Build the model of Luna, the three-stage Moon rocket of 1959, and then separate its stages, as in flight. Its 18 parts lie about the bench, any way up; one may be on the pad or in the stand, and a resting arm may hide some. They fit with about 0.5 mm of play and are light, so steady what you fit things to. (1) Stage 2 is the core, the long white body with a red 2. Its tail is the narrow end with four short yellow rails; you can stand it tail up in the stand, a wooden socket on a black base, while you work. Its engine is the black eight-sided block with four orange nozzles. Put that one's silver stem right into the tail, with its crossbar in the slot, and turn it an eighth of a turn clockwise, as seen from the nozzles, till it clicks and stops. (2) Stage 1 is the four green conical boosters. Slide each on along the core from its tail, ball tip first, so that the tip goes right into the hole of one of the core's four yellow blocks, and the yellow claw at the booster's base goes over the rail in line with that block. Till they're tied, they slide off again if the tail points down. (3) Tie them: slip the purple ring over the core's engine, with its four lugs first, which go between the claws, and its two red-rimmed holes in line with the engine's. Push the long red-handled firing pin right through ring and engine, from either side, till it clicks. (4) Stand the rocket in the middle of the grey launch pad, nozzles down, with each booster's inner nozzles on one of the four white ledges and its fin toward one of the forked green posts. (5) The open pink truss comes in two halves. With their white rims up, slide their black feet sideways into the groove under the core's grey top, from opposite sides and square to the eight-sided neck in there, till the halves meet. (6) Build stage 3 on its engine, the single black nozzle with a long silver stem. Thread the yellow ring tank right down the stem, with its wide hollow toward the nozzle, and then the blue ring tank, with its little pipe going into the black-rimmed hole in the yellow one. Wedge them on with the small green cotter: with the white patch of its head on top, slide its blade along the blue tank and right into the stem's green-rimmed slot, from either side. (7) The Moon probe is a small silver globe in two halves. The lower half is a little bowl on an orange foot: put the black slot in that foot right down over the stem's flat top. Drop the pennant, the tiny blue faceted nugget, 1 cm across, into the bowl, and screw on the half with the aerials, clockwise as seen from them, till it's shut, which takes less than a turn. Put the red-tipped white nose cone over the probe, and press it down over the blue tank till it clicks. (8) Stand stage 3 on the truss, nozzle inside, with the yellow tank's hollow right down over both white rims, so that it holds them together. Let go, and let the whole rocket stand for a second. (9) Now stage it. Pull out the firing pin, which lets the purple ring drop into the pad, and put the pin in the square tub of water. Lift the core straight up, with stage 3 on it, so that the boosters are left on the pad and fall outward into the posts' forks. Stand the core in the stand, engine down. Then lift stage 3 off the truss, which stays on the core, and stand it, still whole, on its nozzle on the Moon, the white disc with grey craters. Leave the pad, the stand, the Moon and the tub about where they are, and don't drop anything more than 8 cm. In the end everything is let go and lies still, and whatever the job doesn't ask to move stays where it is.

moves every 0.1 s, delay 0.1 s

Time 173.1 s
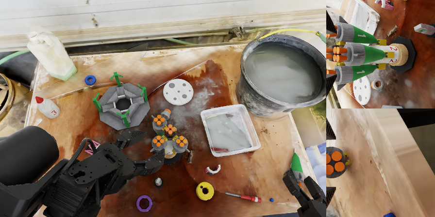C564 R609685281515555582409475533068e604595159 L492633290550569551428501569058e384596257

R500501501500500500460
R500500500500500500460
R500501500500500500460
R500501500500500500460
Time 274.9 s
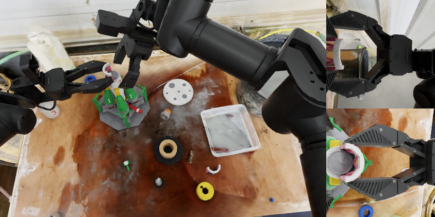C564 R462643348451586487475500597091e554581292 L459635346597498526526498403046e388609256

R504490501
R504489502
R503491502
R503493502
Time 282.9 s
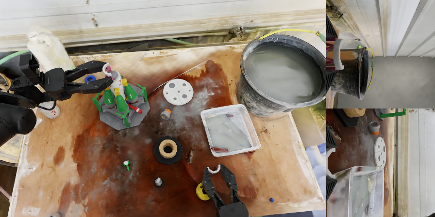C564 R540683286480526595598500521046e620623218 L459635346597498526526498403046e388609256

R500500500500500500460
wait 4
R500488500
R500475500
R500463498500499499490
R500458496501498498490
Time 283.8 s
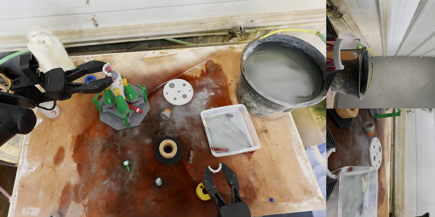C564 R540677286480526594598500521046e622620219 L459635346597498526526498403046e388609256

R494452501501495497490
R488449506501492496490
R480449516501488496490
R474454522501486497490
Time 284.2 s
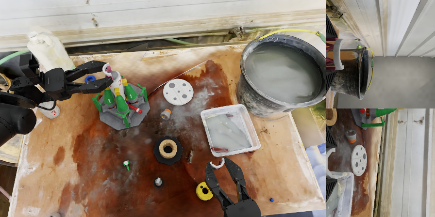C564 R536659286473527592595494530046e628607223 L459635346597498526526498403046e388609256

R471457528501485498490
R469461532501484498490
R472467531501485498490
R476473528502486499490
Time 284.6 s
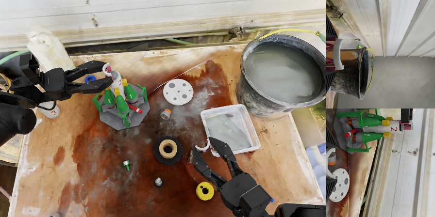C564 R523645296454530583586492551046e631595229 L459635346597498526526498403046e388609256

R480478524502488500490
R480481525501488500490
R478483526501487499490
R482484524502489500490
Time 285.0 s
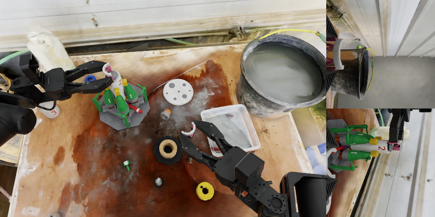C564 R513638305438531572574493567046e630591233 L459635346597498526526498403046e388609256

R482484525501489501490
R479487526500487500490
R483486524501490500490
R483487524501489501490
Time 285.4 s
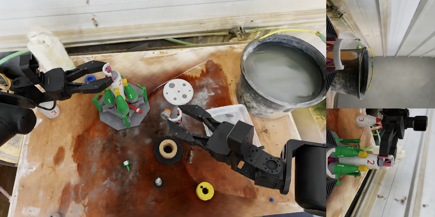C564 R504634313426532559561493579046e628596238 L459635346597498526526498403046e388609256

R478489526500486502490
R485490524500491501490
R484490523500490501490
R478491524500485502490
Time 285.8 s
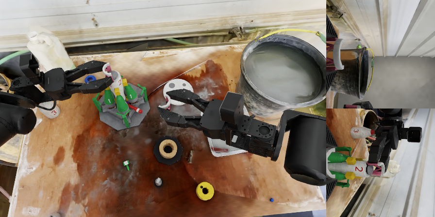C564 R496631320417532545546495589046e624603245 L459635346597498526526498403046e388609256

R485492522500490502490
R485493522500490501490
R479495524499485501490
R485494521500491501490
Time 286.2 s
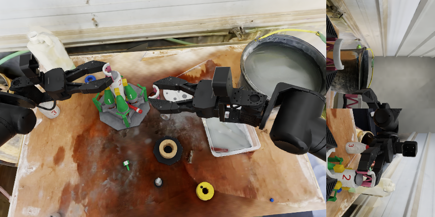C564 R489630328409531527527497596046e616610254 L459635346597498526526498403046e388609256

R485495521500490502490
R479497522499484502490
R477497530499484502490
R478496528500485502490
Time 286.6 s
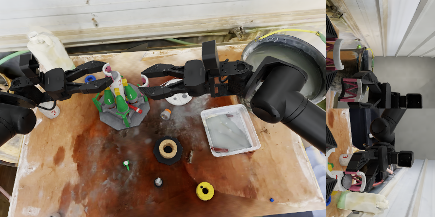C564 R481629336405529507507499600046e604614266 L459635346597498526526498403046e388609256

R486498520500490501490e467503524
R488499516500492501490e470502519
R489499515500491502490
R488499515500492502490
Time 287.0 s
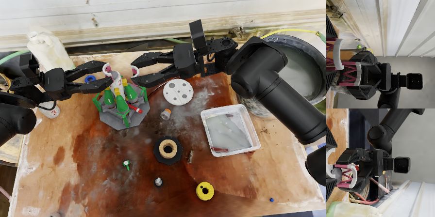C564 R475629342404528491490499600046e589615276 L459635346597498526526498403046e388609256

R492500511499496501490
R494500508500496500490
R495500507500495500490
R494500507500496501490
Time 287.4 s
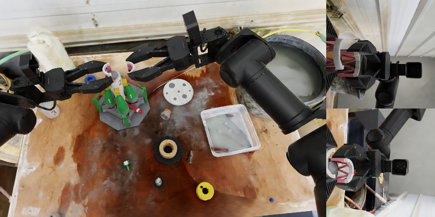C564 R472629346405526483482500598046e580613281 L459635346597498526526498403046e388609256

R494500507500496501490
R495501506500496500490
R494500507500497500490
R496500506500497500490
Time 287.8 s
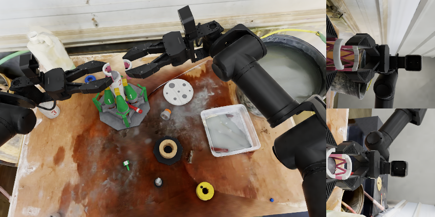C564 R469629348406525477476500597046e572611284 L459635346597498526526498403046e388609256

R497500503
R499499501
hold
hold
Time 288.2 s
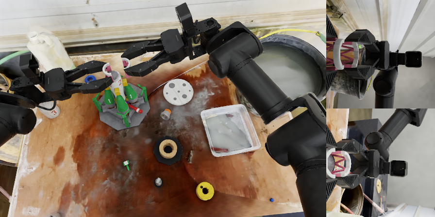C564 R468629349407525475474500597046e568610285 L459635346597498526526498403046e388609256

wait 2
R494501499
R490502498499501500490
R488502497
R489502496
R492502497
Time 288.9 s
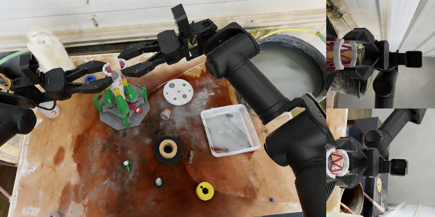C564 R466630349406525476475501597046e567610285 L459635346597498526526498403046e388609256

R493502498
R492502498
R494503498
R498504499
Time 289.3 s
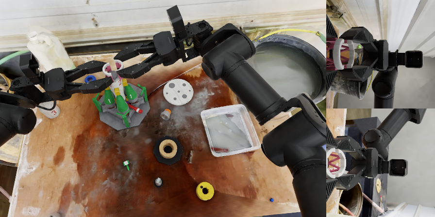C564 R463630348406525476475501597046e566611285 L459635346597498526526498403046e388609256

R499505500
R499505499
R499503498
R499502499
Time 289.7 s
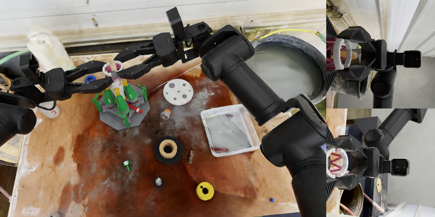C564 R463631348406525476475501597046e565611285 L459635346597498526526498403046e388609256

hold
hold
R498500499
hold
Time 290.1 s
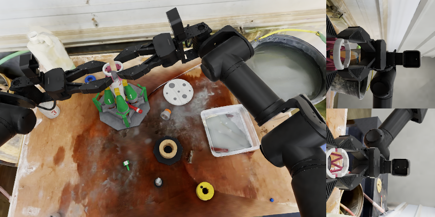C564 R463632348406525476475501597046e565611285 L459635346597498526526498403046e388609256

hold
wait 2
R500501499499500499490
hold
R498500499
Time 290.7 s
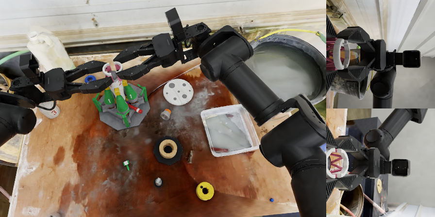C564 R462632348406525475475502597046e565611285 L459635346597498526526498403046e388609256

R496500499
R494500499
R492500498
R492500498
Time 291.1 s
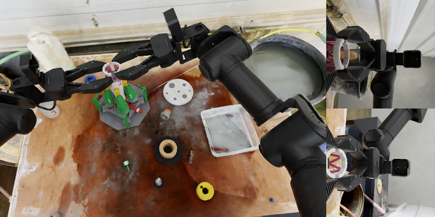C564 R461632347406526475475502597046e565611285 L459635346597498526526498403046e388609256

R493501498
R496501499
R497500499
hold
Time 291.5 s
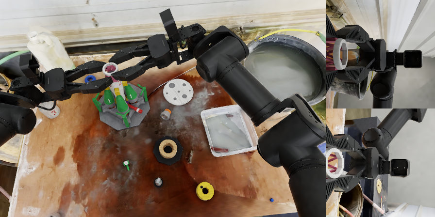C564 R459632347406525475475502597046e564611285 L459635346597498526526498403046e388609256

hold
R499501499500499499518 L500500500500500500518
R499501499500499499518 L500500500500500500518
R499500500500500500515 L500500500500500500516
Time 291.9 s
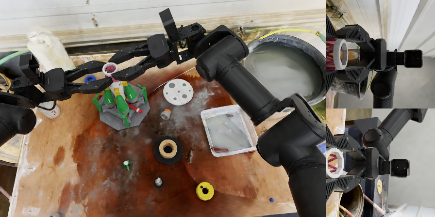C564 R459632347407526475474502597051e563611286 L459636346597498526526497403051e388609256

R501499501500500500507 L500496502501500499507
L500495502
L500496502
L500498501
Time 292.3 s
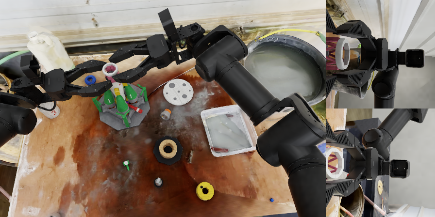C564 R459632347407526475474502597061e563611286 L459636346597498526526497403062e388609256

hold
R507493502 L492493498
R514486503 L484488497
R518481505 L478485497
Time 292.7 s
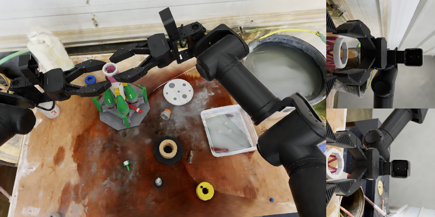C564 R460631347407526474474502597062e564610286 L457634345597498525525497403062e387608255

R518481505 L480485496
R510488503 L488491498
R504495501 L496496500
hold
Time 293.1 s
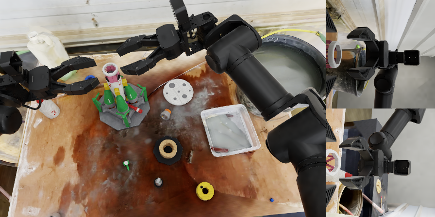C564 R466625349407526475474502597062e568608286 L451630344597498526526498403062e384605252

hold
hold
hold
R509500497501499498520 L490503489502501504510
R518500495503497497520 L480506478504503508510
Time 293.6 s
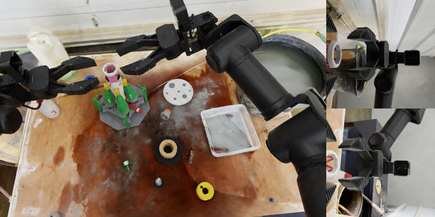C564 R466625348407527474474502597064e569608286 L451630343597499525525498403063e383605252

R523500495504497496515 L475507475504503509508
R521504485507494492506 L478509479505504511500
R519509474510491489500 L478511482507506513500
R511507481507494493500 L485507490505503509500
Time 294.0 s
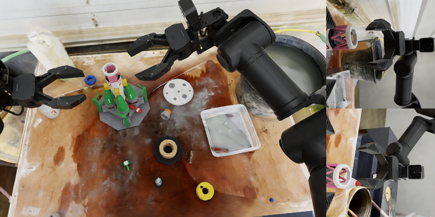C564 R475626344412536470467497594081e575606285 L442634333597512519518508402072e378602246

R513509481506494493500 L486508496505502508500
R517513475508492490500 L486511494507505511500
R514510479507494492500 L488509497506504509500
R513510479507494492500 L490508499505504509500
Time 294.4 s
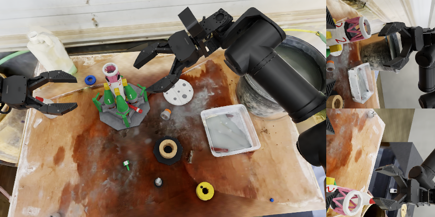C564 R481630335420549467457491590081e583605283 L436637330596524515511518402072e378600246

R517515475508492491500 L490512498506505511500
R515513478507493492500 L490508500506504509500
R515513478507494492500 L491509500505505509500
R517515474508492491500 L491511501506505511500
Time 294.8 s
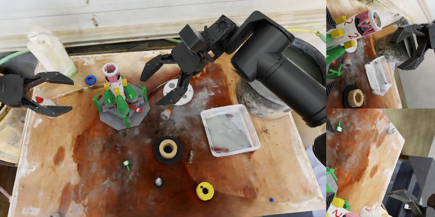C564 R487635326429561466448487584081e590603281 L432641329592537511501526403072e379599248

R516514476507493492500 L492509502506504510500
R516515476507493492500 L492508503506504509500
R518517475508492492500 L493510503506505510500
R517516475507492492500 L493510503506505510500
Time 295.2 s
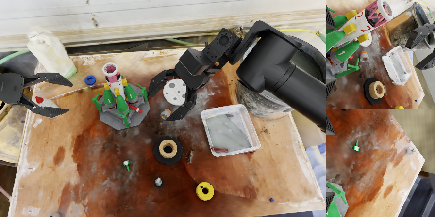C564 R494641317440573466438485577081e597602277 L429646329587549508490533406072e380598251

R517517475506493492500 L493509504506505509500
R517518474507493492500 L493510504506505510500
R517518475507492492500 L493510504506505510500
R517519474507492492500 L494508506506505509500
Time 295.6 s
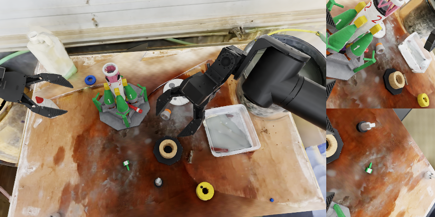C564 R501648307452582469429484568081e603600273 L426650330579561506478538410072e383597254

R518520473507492492500 L494510507506505510500
R518519473507492492500 L495510506506505510500
R517520473507492492500 L495508507506505509500
R517520473506492492500 L495509507506505509500
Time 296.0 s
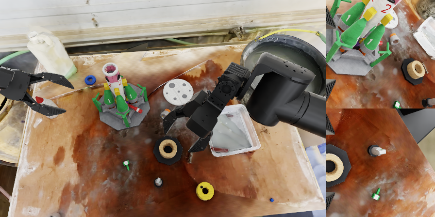C564 R509656297465590474420485558081e609599269 L424654333570571506465541416072e386596258

R518521473506492492500 L495510508506505509500
R518521473507492493500 L495509508506505509500
R518522472507492493500 L496509509506505510500
R518522472506492492500 L496508509506505510500
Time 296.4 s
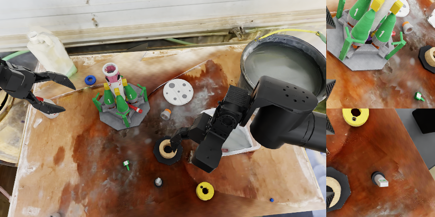C564 R516664287478596481412489547081e613598265 L422658335559580507453542422072e389595262

R510513482503496495500 L499504506504503505500
R510513483503495496500 L499504506504503505500
R515518480506493494500 L496509507505505508500
R517522472506492493500 L499508509506506509500
